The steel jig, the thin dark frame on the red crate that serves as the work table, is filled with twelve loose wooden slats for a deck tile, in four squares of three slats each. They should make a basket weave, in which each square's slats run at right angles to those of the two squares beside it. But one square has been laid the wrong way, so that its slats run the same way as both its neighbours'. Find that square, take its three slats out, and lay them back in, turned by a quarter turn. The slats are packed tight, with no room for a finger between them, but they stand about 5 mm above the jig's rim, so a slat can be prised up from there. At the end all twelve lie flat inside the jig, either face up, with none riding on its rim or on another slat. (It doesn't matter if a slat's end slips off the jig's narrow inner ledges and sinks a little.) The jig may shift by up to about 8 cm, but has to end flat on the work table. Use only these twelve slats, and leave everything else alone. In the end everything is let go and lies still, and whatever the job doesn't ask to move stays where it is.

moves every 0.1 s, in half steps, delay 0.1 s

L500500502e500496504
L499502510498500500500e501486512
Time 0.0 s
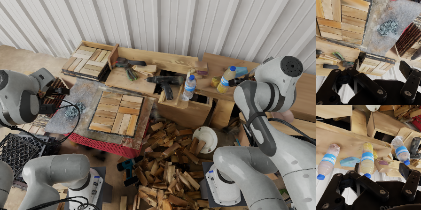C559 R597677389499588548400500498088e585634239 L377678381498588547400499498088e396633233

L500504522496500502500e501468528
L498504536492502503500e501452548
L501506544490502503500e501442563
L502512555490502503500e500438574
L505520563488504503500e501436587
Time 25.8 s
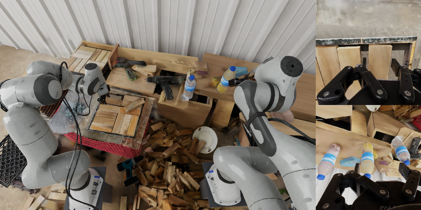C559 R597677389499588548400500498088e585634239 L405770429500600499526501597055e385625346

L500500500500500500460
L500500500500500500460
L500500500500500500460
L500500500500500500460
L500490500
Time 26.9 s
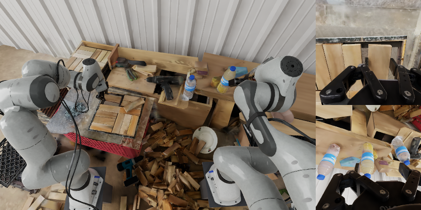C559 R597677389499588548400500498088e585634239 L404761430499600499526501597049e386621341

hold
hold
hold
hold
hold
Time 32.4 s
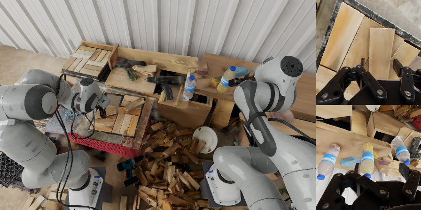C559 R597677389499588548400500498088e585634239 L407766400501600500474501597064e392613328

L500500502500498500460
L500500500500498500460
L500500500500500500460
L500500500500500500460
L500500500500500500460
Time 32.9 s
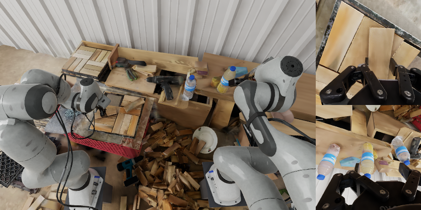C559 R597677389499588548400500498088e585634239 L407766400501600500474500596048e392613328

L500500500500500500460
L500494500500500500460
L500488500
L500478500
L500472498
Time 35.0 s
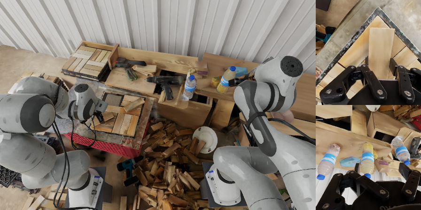C559 R597677389499588548400500498088e585634239 L403763386501600499449501586048e395609316

L500504486502492500490
L499510490
L501512492
L501514494500498500490
L498508498
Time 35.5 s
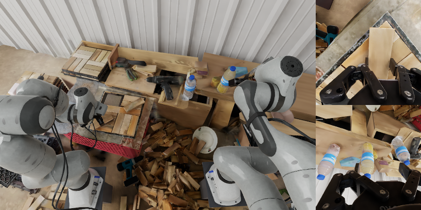C559 R597677389499588548400500498088e585634239 L403765383501600500446500584048e396608315

L498506500
L498506502
L500506500500498500514
L500504502500498500509
L500500502500500502509
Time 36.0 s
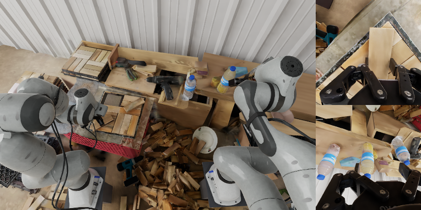C559 R597677389499588548400500498088e585634239 L403766383501600500445500584053e395609317

hold
hold
hold
hold
hold
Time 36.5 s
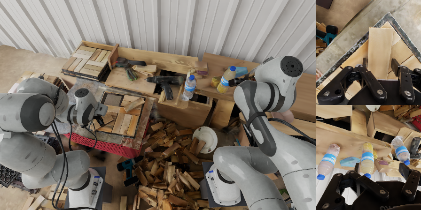C559 R597677389499588548400500498088e585634239 L403766383500600500445500584057e395609317

hold
hold
hold
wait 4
L499484510498488498500
L498468520498474496500
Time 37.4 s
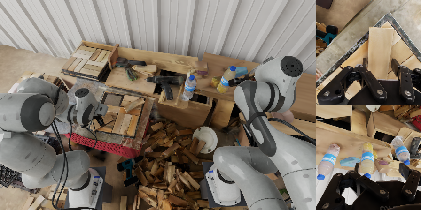C559 R597677389499588548400500498088e585634239 L403766384500600500444500583057e395609317

L496470538496468496500
L495488546496466496500
L494504556496464496500
L492504555496466496500
L494498552498466498500
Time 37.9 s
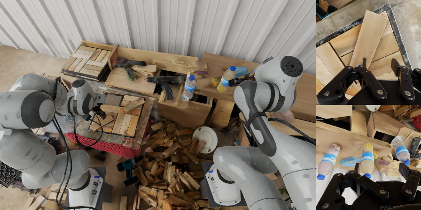C559 R597677389499588548400500498088e585634239 L402762395505600498421505561057e393610320

L494496552498464496500
L497500530498480498500
L499502526498484498500
L497500528498480498500
L496500534498480498500
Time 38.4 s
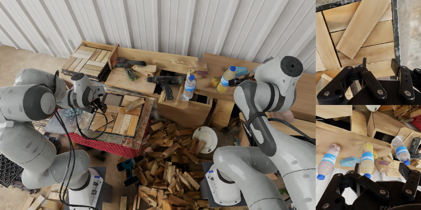C559 R597677389499588548400500498088e585634239 L400762406507600498408507537057e391613327

L500500522498488498500
L502498514500490498500
L498498514500488498500
L498500518498490498500
L500500516498490498500
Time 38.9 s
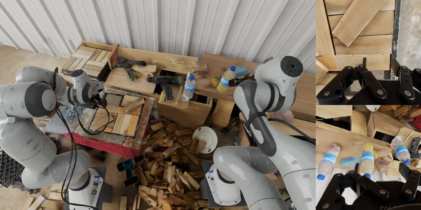C559 R597677389499588548400500498088e585634239 L399762411509600498404509527057e390614330

L502498514500490498500
L501498512500492498500
L501500510500494498500
L501500506
hold
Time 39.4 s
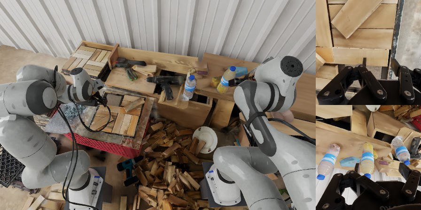C559 R597677389499588548400500498088e585634239 L399762414510599498403510520057e389615332

hold
hold
hold
hold
hold
hold
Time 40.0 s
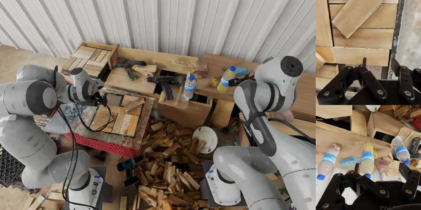C559 R597677389499588548400500498088e585634239 L399762413510599498403510520057e389616333

hold
L498510502
L498520502
L498530504
L496530504
L498522504
L498518504
L504510502
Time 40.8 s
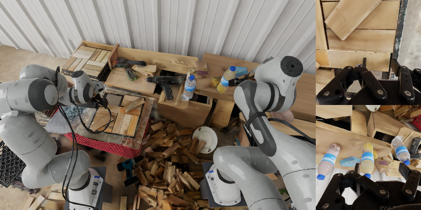C559 R597677389499588548400500498088e585634239 L399768413511599498403511521057e388618336

L508506503
L510500501
L508500501
L510500505
L511502509
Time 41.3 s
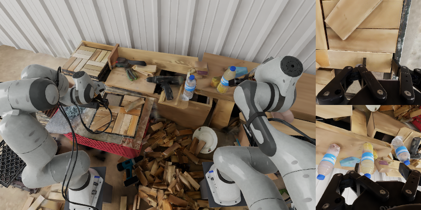C559 R597677389499588548400500498088e585634239 L400768414510599499403510520057e388618337

L513502513
L513504513
L512502515
L512502515
L505502511
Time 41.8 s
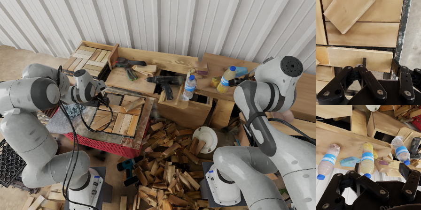C559 R597677389499588548400500498088e585634239 L401768417510599499403510520057e388619338

L497502506
L496490504
L494480503
L511478495500504504500
L525488489501508508500
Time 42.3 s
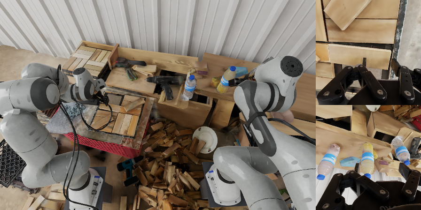C559 R597677389499588548400500498088e585634239 L400766418510600499403510521057e388618337

L530496487501508510500
L517498492503506508500
L507496495501506506500
L509498493502504504500
L511498495502504504500
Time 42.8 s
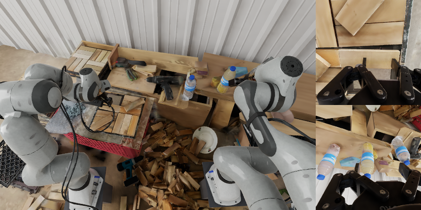C559 R597677389499588548400500498088e585634239 L407764415504600499404504528057e392617335

L511498495502504504500
L511498495502502504500
L506498497502502504500
L500498500502546504500
L498500502502588502500
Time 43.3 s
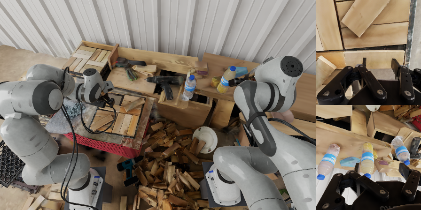C559 R597677389499588548400500498088e585634239 L409763414500600500411500545057e393616334

L496502502500598500500
L494502501500598500500
L498502502500598500500
L500502502500598500500
L498502502498598500500
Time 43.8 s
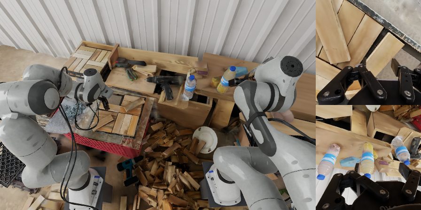C559 R597677389499588548400500498088e585634239 L409763414500600500485500599057e390616334

L498502504498598500500
L497500506500554500500
L498502502500510500500
hold
hold
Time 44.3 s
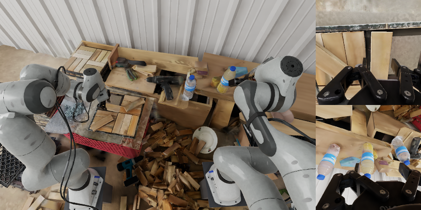C559 R597677389499588548400500498088e585634239 L409763414500600499528501596057e388617334

hold
hold
L487510509
L474520515500498500500
L466524520
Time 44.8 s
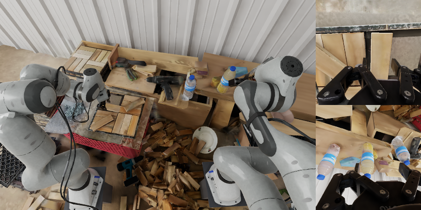C559 R597677389499588548400500498088e585634239 L406765415500600499527501596057e387618336

L468522521500496500500
L483516512
L498514504
L504508500
hold
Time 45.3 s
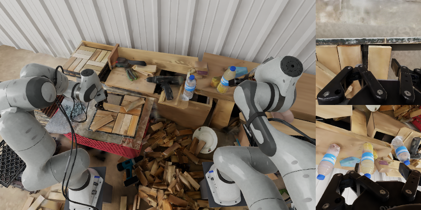C559 R597677389499588548400500498088e585634239 L403769417500600499525501597057e384620340

L498500502502500500460
L500500500502500500460
L500500500500500500460
L500498500500500500460
L500498500500500500460
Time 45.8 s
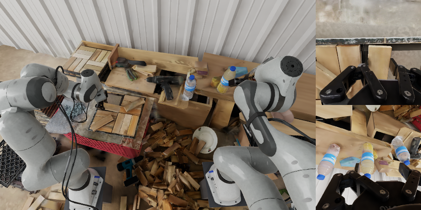C559 R597677389499588548400500498088e585634239 L402769418500600500525500597048e384620340

L500498500500500500460
L500490500
L500480500
L500460498
L500448498
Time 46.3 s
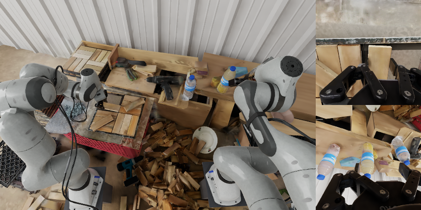C559 R597677389499588548400500498088e585634239 L402766418500600500525500597048e385619338

L500466498
L502492496
L502508498
hold
hold
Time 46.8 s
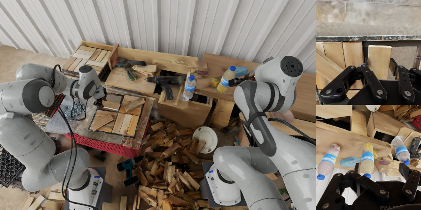C559 R597677389499588548400500498088e585634239 L402761417500600499525501597048e386617334

hold
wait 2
L502500498500486500490
L504500496500470500490
L507500495500464500490
L507500493500464500490
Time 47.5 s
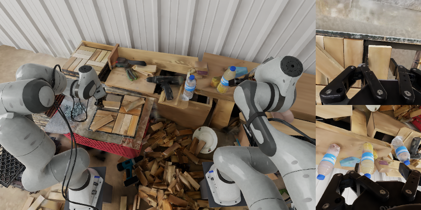C559 R597677389499588548400500498088e585634239 L403761417500600499511501599048e386616334

L507500495500464500490
L509500495500466500490
L511500495500466500490
L509500493500464500490
L509500493500464500490
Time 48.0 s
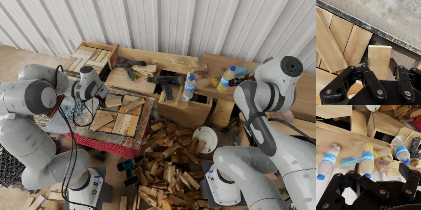C559 R597677389499588548400500498088e585634239 L405761416501600499474501596048e389616333

L511500495500466500490
L513500495500466500490
L513500495500464502490
L513500495500464502490
L515500496500464500490
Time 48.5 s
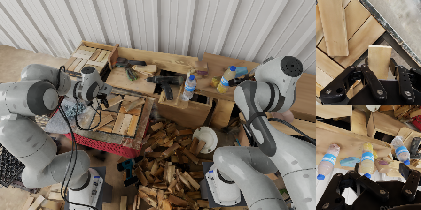C559 R597677389499588548400500498088e585634239 L408761415501600499446501584048e391615333

L515500496500464500490
L514500498500466500490
L516500498502466500490
L516500500500464500490
L516502498500464500490
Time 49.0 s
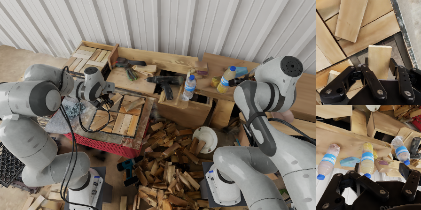C559 R597677389499588548400500498088e585634239 L412761414501600500419501559048e393615332

L518500500500466502490
L516500502500468502490
L514500504500470500490
L508502501500478500490
L510502501500480500490
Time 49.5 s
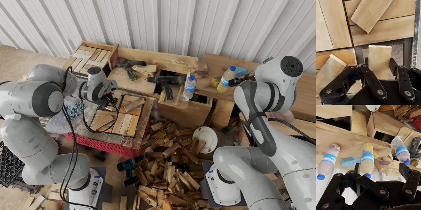C559 R597677389499588548400500498088e585634239 L415761415501600500406501534048e395615332

L514502504500474500490
L516502504500476500490
L508502503498490500490
hold
hold
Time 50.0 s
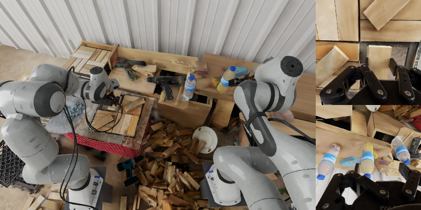C559 R597677389499588548400500498088e585634239 L418761415501600500402501521048e396616333

hold
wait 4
L517506496
L531510493
L529510495
L512514501
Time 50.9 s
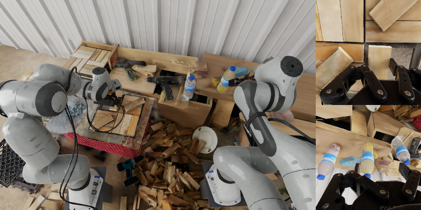C559 R597677389499588548400500498088e585634239 L423763414501600499402501521048e397616334

L500518502
L502522500
L502512500
L500506502
L500508502
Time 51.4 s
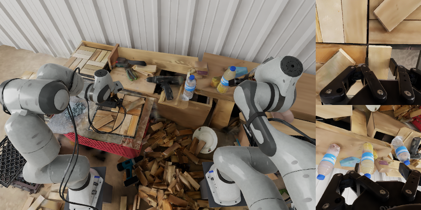C559 R597677389499588548400500498088e585634239 L423766414501600499402501521048e398618337

L504508500
L506506499
L504504498
L500508500
L500506500502498500514
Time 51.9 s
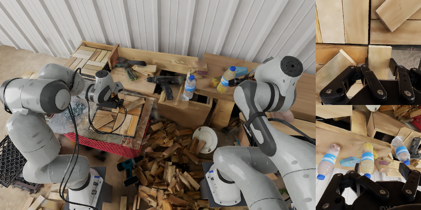C559 R597677389499588548400500498088e585634239 L424768413501600499402501521048e398619338

L500504500502498500509
L500500500502500502509
hold
hold
hold
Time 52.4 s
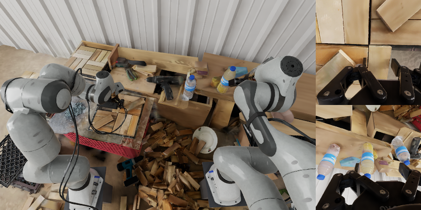C559 R597677389499588548400500498088e585634239 L424768414501600500402501520057e398619338

hold
hold
hold
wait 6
L497480494500508500500
L493460489500516500500
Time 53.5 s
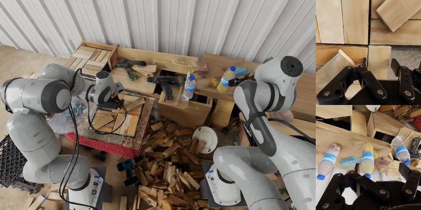C559 R597677389499588548400500498088e585634239 L424768414500600501403500523057e398618336

L483458474498522500507
L478472463498528498507
L473494453498532498506
L469498450500532498500
L471500451500532500500
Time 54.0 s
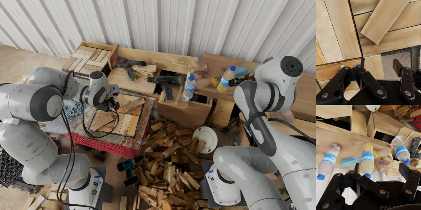C559 R597677389499588548400500498088e585634239 L418761405500600500411500545064e397613327

L471498453500532498500
L471498453500532498500
L469500452500532498500
L483500470500518500500
L488500477500516500500
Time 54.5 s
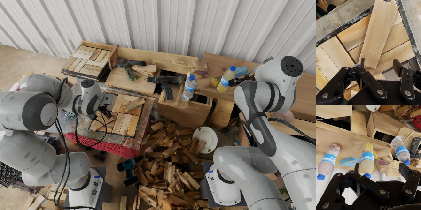C559 R597677389499588548400500498088e585634239 L410761393500600500427500568064e396609318

L488500477500520500500
L479500472500518498500
L486498482500512498500
L491498487500510498500
L493500487500510500500
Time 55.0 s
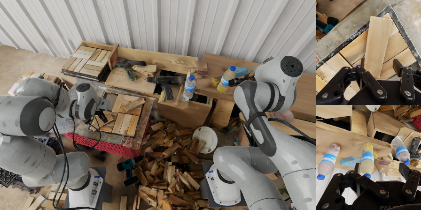C559 R597677389499588548400500498088e585634239 L406761387500600500438500579064e397608314

L492500485500508500500
L493500489500508500500
L493498491500508500500
L493500489500508498500
L495500491500506498500
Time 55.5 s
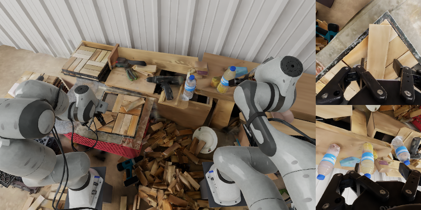C559 R597677389499588548400500498088e585634239 L404761384500600500444500583064e397608312

L498500496
hold
hold
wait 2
L500508500
L500516500
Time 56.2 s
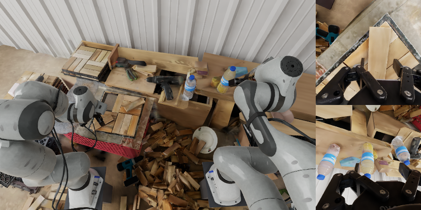C559 R597677389499588548400500498088e585634239 L404761383501600500445500584064e397608311

L500524500
L498524500
L498518502
L498512502
L500506502
